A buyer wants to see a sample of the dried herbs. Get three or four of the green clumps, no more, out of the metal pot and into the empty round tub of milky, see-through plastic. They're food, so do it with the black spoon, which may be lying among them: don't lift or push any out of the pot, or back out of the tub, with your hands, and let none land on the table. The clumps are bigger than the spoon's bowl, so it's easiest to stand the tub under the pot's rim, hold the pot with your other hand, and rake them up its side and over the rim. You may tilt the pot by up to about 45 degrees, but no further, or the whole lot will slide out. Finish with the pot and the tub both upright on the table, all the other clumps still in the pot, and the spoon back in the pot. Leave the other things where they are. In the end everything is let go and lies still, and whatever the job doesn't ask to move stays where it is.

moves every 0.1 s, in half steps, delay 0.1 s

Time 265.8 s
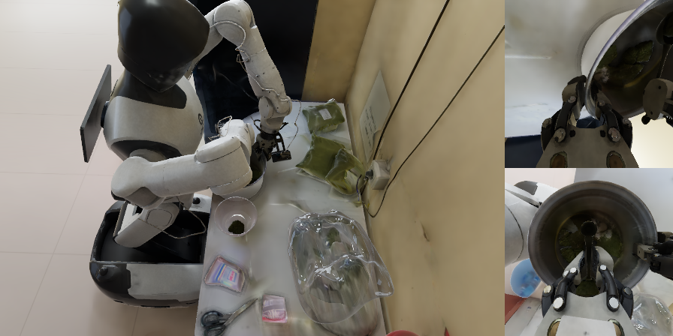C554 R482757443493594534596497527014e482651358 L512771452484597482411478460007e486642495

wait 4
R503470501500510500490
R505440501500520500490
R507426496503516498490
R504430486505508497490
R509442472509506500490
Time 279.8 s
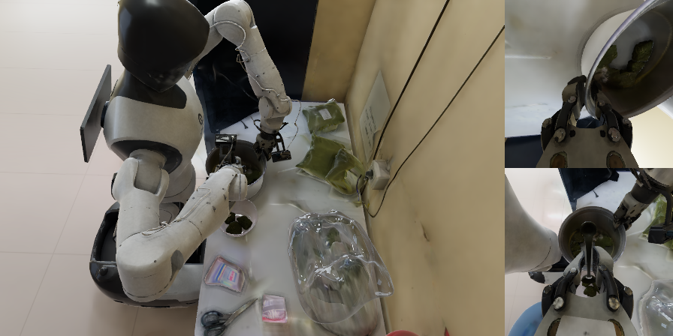C554 R482731421502564577600497499014e447667309 L512771452484597482411478460007e486642495

R499502551484494500490
R500522544485494497490
R504544548483494498490
R499542542484492500490
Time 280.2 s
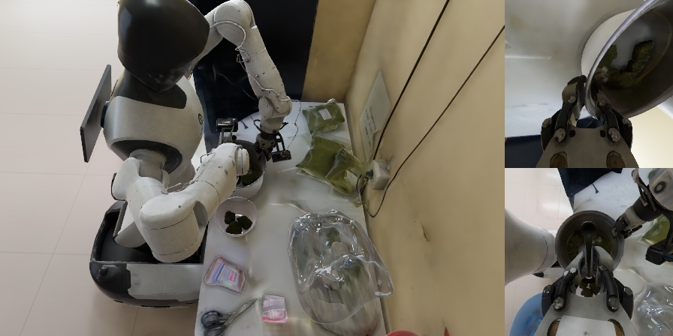C554 R483734434501574567600495504014e462652326 L512771452484597482411478460007e486642495

R499550531486492499490
R500562528486490499490
R497570527482488501490
R498542517488492500490
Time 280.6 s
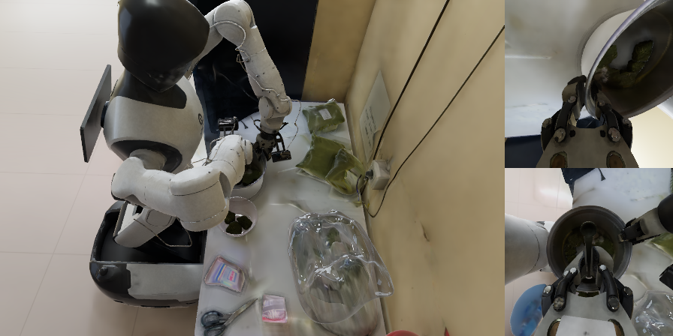C554 R484745440497581559599496510014e474651340 L512771452484597482411478460007e486642495

R498542517490494499490
R501558522486494499490
R497566523484490500490
R498566522484494500490
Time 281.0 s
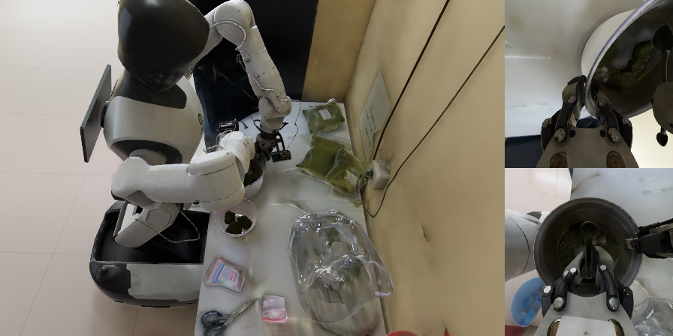C554 R484755444495586551599496516014e481653352 L512771452484597482411478460007e486642495

R498564517485498497490
R494554513487498498490
R495544507488498500490
R499538505491500500490
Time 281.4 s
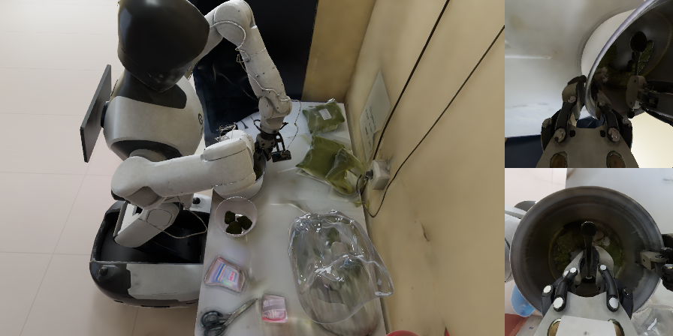C554 R483766447496590543598496517014e487657363 L512771452484597482411478460007e486642495

R499532505493500499490e513522523
R499526503495500499490
R499518505497500499490
R499516503496498500490
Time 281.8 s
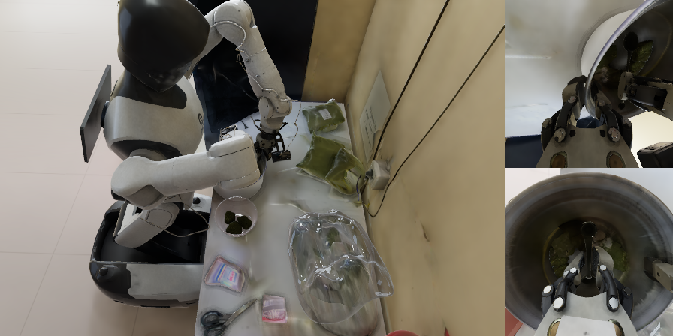C554 R483771448497592540599496517014e489660367 L512771452484597482411478460007e486642495

R500516500
R499516498
R499516498
R500514500
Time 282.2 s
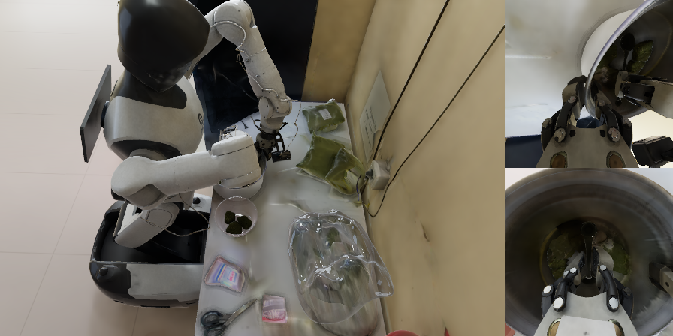C554 R483774449496592538598497518014e490662369 L512771452484597482411478460007e486642495

R500508500
R499504498
hold
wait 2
R499502498500500500519 L500500500500500500540
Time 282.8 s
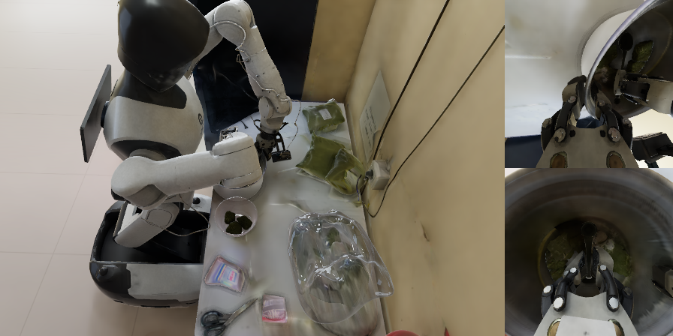C554 R483775449496592538598497518014e490663370 L512771452484597482411478460007e486642495

R499502498500500500519 L500500500500500500540
R499500498500500500515 L500500500500500500534
L500500500500500500515
hold
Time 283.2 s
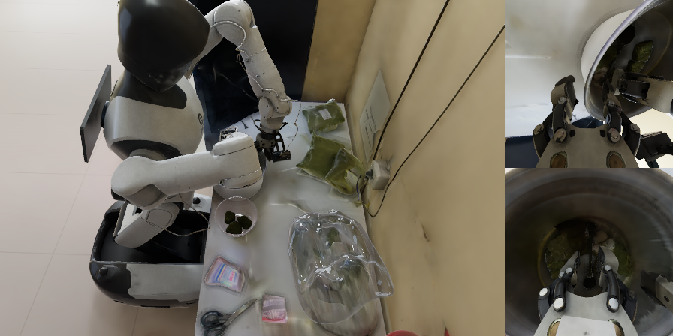C554 R483775448496592538598497518032e490663370 L512771452484597482411478460047e486642495

hold
hold
hold
R503474489 L502466499
R504450479 L503434501
